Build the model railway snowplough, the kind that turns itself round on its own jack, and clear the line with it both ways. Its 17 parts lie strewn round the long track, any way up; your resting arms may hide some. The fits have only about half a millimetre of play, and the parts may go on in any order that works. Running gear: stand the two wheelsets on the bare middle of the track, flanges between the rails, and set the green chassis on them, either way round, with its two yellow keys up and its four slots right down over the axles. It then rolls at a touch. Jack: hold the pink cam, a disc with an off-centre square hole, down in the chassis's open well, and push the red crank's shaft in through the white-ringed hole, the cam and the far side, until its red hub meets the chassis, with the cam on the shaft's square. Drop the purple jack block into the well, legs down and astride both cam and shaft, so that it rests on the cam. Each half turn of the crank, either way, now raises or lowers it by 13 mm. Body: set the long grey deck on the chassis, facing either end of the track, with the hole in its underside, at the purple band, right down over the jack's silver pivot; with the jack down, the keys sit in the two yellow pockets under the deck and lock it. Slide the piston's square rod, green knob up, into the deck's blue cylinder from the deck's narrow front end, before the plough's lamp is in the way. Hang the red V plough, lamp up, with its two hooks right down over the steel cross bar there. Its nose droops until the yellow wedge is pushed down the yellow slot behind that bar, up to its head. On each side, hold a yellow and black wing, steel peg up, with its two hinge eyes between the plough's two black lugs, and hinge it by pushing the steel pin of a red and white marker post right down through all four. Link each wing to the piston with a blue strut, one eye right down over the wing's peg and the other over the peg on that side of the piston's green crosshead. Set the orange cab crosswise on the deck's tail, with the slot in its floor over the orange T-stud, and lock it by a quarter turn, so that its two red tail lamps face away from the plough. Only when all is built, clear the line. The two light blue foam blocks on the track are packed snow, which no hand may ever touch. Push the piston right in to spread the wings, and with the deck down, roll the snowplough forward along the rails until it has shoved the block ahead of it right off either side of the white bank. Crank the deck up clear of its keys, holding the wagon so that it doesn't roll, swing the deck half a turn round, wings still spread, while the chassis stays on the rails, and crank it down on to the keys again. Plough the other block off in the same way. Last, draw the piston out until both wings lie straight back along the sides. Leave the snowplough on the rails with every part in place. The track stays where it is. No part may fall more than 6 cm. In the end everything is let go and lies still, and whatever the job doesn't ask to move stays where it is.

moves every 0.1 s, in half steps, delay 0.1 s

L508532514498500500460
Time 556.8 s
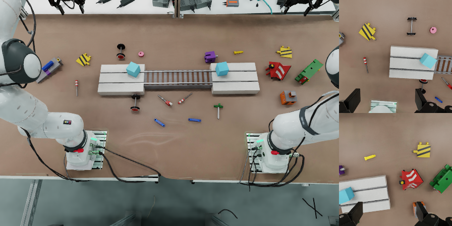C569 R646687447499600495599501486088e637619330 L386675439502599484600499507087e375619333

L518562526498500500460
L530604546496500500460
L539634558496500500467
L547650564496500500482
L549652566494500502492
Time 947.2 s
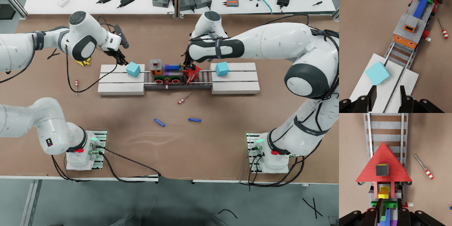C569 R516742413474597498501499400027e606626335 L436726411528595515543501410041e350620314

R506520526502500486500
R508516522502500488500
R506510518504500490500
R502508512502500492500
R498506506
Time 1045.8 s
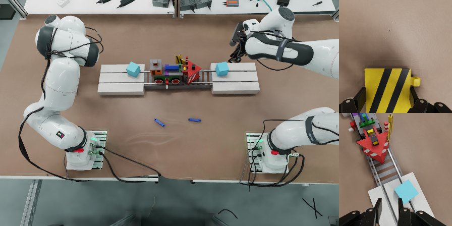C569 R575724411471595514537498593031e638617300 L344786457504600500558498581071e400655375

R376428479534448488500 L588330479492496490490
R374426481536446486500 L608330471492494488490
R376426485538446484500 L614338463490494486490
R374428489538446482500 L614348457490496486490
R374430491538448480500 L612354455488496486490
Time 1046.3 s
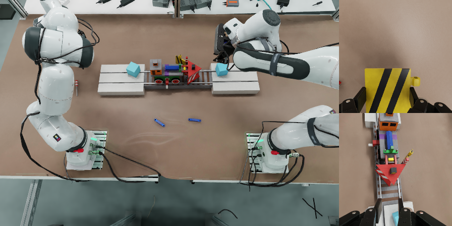C569 R551710405468592524507477597031e639617296 L357757455506599491557504582071e401642363

R372432493538448478500 L610354457488496486490
R372436497536450478500 L610352463488496486490
R370444501534450478500 L608350467490496486490
R378464511528456480500 L616358467488498486490
R384484519524462482500 L624368465486498486490
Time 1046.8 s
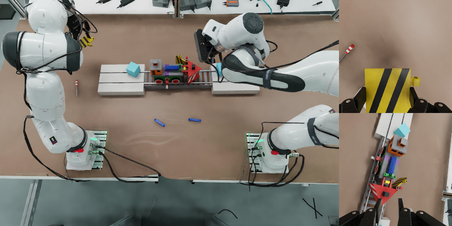C569 R530696399468587536475455586031e636617296 L374732448511598481555510583071e398631351

R410518533516474486500 L642400459484498484490
R432542543508484490500 L654430457480498484490
R458542546504492492500 L666462454478498486490
R474532542502496494500 L674480454476498484490
R482516534 L680488456476496482490
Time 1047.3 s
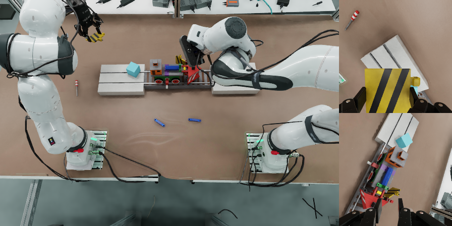C569 R518698400467586539461450578031e631617303 L398716440517593467555519582071e396628346

R484506526 L680492458476496482490
R486504522 L676494462476494484490
R488504522 L672496466476496486490
R488508520 L672498468476496486490
R490508516 L670498468474496486490
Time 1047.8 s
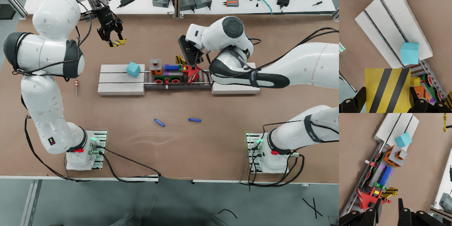C569 R517698402468586540460450576031e629617305 L429715429525584452555529579071e401631348

R494506510 L670496468474496484490
R496504502 L670496468474496484490
L670496470474496484490
R504498494 L672498468472494486490
R506496494 L672500468472496486490
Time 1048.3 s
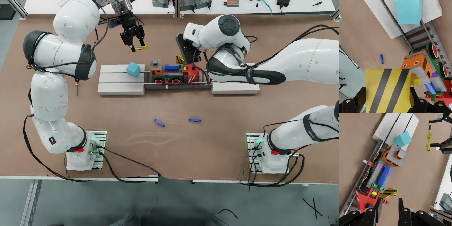C569 R515699404468586539460450577031e627617308 L459716420531572438556539573071e409637352

R506496496 L672504468472496486490
R508496496 L666504470474496486490
R508496496 L660504472474496486490
R508496496 L642500475476496486490
R508496496 L628496479478496486490
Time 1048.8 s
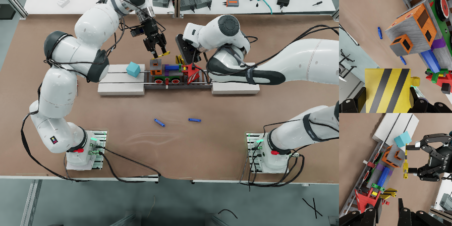C569 R515699404468586539460450577031e627617308 L488719411535559427557548567071e417647358

R506498496 L604492487482496488490
R506498496 L588486493486496488490
R504500498 L562482501492496490490
R504502498 L542478504494496492490
R502504498 L528474506496496492490
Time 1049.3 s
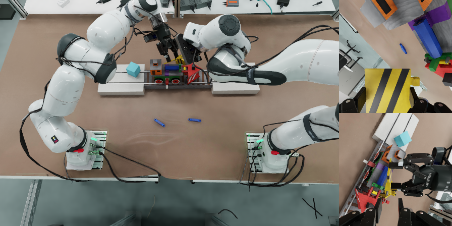C569 R515698404469586540460450577031e627617307 L502722407537551422558552562071e421656362

R502504498 L524472508496496492490
R502504498 L524474506496496492490
L524476506496496492490
L520482504498496492490
L514490502
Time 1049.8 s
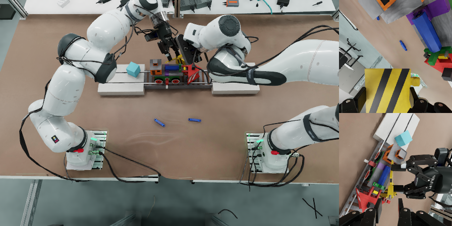C569 R516699404469587539460451577031e627617307 L504720408538550422559552562071e421656363

L508496502
L504500502
hold
hold
hold
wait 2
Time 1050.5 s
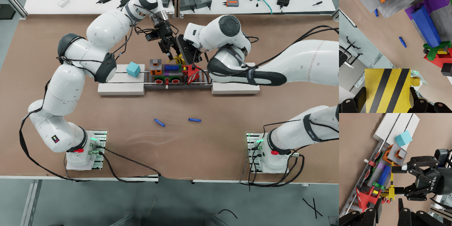C569 R516699404469586539460450577031e628617307 L505719408540549422559551562071e420657364

hold
hold
hold
R498506502498500500512
R496510506498500500512
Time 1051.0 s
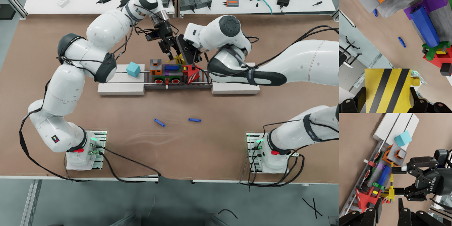C569 R516699404469586540460450577031e628617307 L505719408540549422559551563071e420657364

R494512508498500500511
R492516510
R488520512
R488520514
R486524516498500500500
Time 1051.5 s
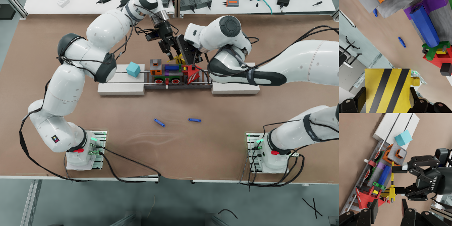C569 R516700404469586539460450577043e628617307 L505719408540549422559551563071e420657364

R484526520
R484524520
R484524522
R484524522
R486520522
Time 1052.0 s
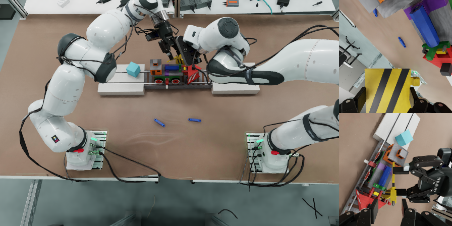C569 R515703404468587539460451578043e627617309 L505719408540549422559551563071e420657364

R486522524
R484522524
R486520524
R484522524
R484522524
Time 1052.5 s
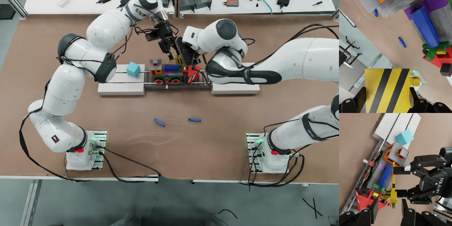C569 R515705405469587539460451578043e625617311 L505719408540549422559551563071e420657364

R484518522
R482520524
R482520524
R482518524
R480520524
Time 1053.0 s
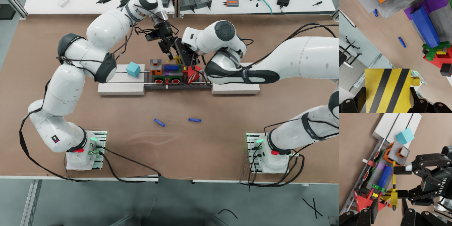C569 R514708407469587539460451578043e624617313 L505719408540549422559551563071e420657364

R478520524
R480518524
R480514522
R482508520
R482504520
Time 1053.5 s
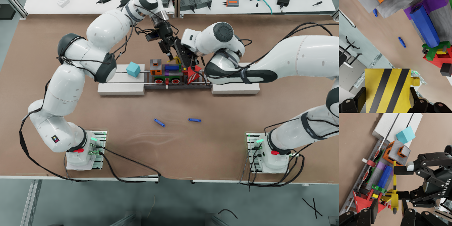C569 R514710407469587539460451578043e623617315 L505719408540549422559551563071e420657364

R482502518
R482504518
R484506516
R488506512
R492504506
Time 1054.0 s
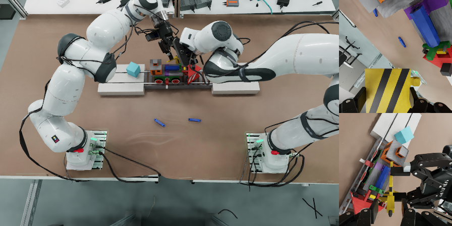C569 R512711409469586539460451577043e622618317 L505719408540549422559551563071e420656364

hold
R502498496
R504498494
R506498496
R508498496
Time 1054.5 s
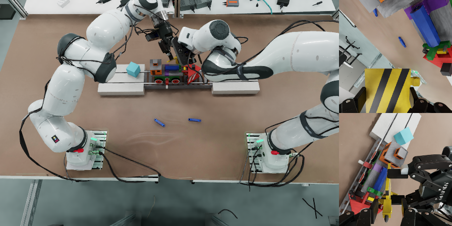C569 R510711410468587538460451578043e621618319 L505719408540549422559551563071e420656364

R508498496
R508498496
R508498496
R508498496
R508498496
R508496498
R506498498
R506500498
R504502498
hold
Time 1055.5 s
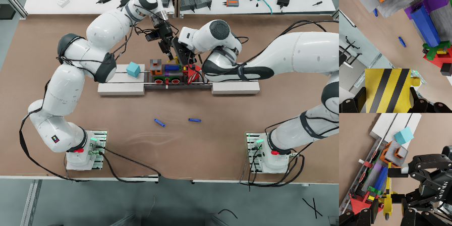C569 R511711410469587539460451577043e622618318 L505719408540549422559551563071e420656364

hold
hold
R498500502500502502460
R498498502500502502460
R498498502500500502460
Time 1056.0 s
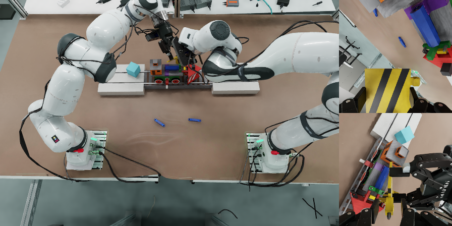C569 R512711410469587539460451578033e622618318 L505719408540549422559551563071e420656364

R498498502500500502475
R498498502500500502488
R498498502500500502488
R498498502500500502488
hold
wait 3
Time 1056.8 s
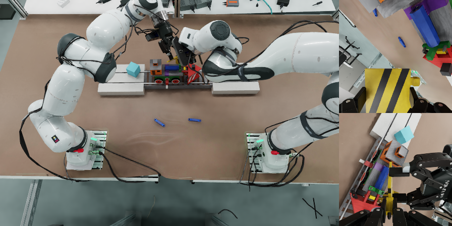C569 R512711410469587539461451578013e622618318 L505719408540549423559551563071e420656364

hold
hold
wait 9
L500502498500500502514
L500502498500500502512
L500502498500500502512
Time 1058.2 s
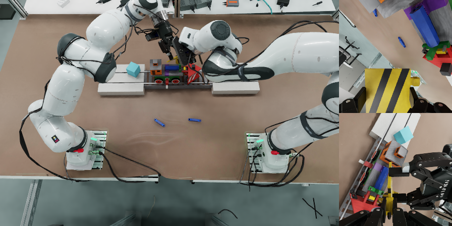C569 R511711410468587539462451578013e622618318 L505719408540549423559551563073e420656364

L502500498500500500507
R500504494
R498506492 L500498504
R498506492 L498498506
R500506494 L498498506
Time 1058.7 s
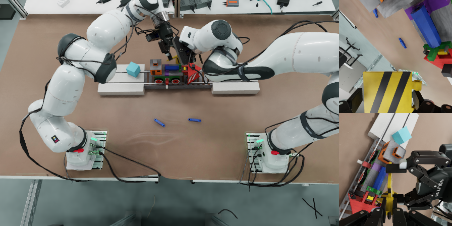C569 R511710410468586539462450578013e622618318 L505719407539549422559551562082e421656363

R502506496 L500496506
R502506496 L500496504
R502506498 L502496504
R502504498 L502496502
L502496502
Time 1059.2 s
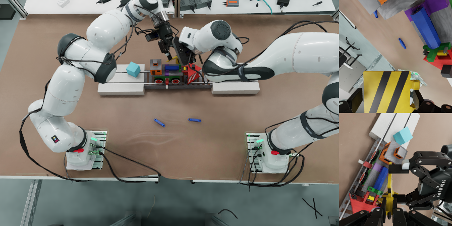C569 R511711410468586539461451578013e622618318 L505719408539550423559551563082e420656363

L502496502
L504496500
L504496500
L504498500
L504498500
L504498500
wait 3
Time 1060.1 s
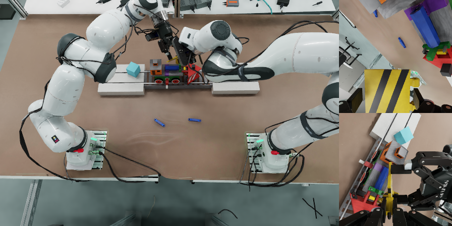C569 R511711410468587539461451578013e622618318 L505719408540549423559551563082e420656364

hold
L496494510
L490486522
L484480532
L480476538
L478474538
L478478536496504504500
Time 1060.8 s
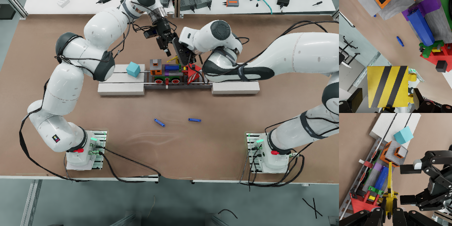C569 R512711410469587539461451578013e622618318 L503716413542549424559549564082e418657365

L480480540496504506500
L480484544496504508500
L480486546496504508500
L478486546498504508500
L480490542498506506500
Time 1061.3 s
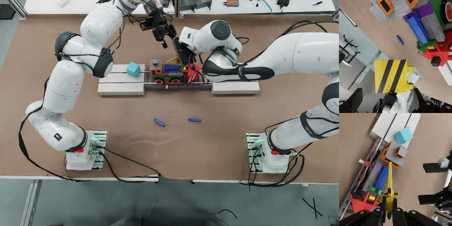C569 R512711410468587539461451578013e622618318 L499709420543548424559549564082e415661371

L482492536498506506500
L488500522498506508500
L494510510498506508500
L498514500498506508500
L500514494498504508500
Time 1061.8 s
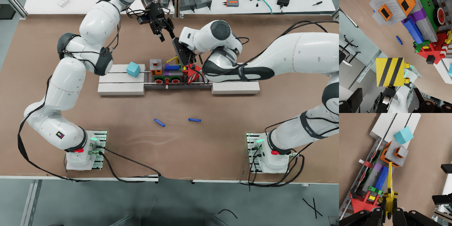C569 R512711410468587539461451578013e622618318 L496706426543548424559549564082e411669377

L500512492498504508500
L498510492498504508500
L498508494498504506500
L498506498
hold
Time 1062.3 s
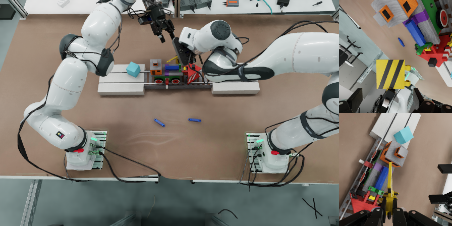C569 R512711410468587539461451578013e622618318 L497708425540548422559551562082e412671379

L498500504
L498496504
L498496502
Le502488494
hold
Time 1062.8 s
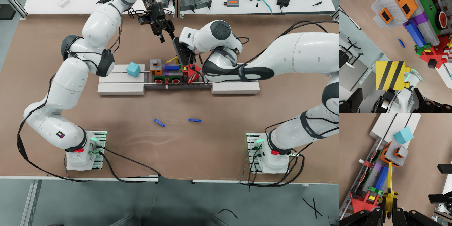C569 R512711410468587539461451578013e622618318 L496708426540549422559551562082e411674380

hold
L498502504500498500500e500486494
L488506518504494498500e496480494
L474516542508488496500e486470496
L451528572514482494500e476458496
L425538595520478490500e464444496
L397546611526476490500e454430494
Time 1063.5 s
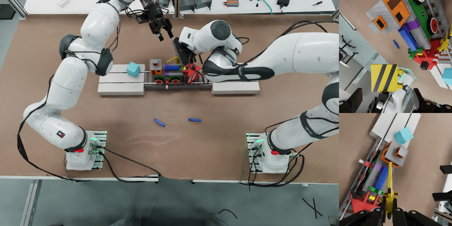C569 R512711410468587539461451578013e622618318 L493711433545551426556549567082e409673381

L371554617530474490500e446416487
L347562613534476492500e440406481
L323574600540478496500e436396471
L301582582544482500500e430388463
L281590556546488504500e428380453
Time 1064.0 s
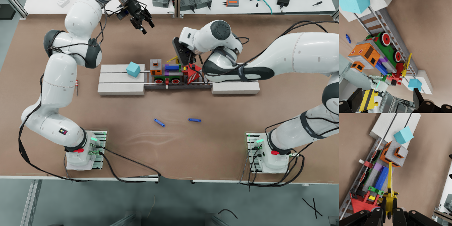C569 R512711410468587539461451578013e622618318 L465724460558563448543530585082e398665382

L266592526548496508500e425378443
L256594494550506514500e423376433
L252594462550514518500e423378421
L257590430550524522500e425378411
L265584402550534526500e431382401
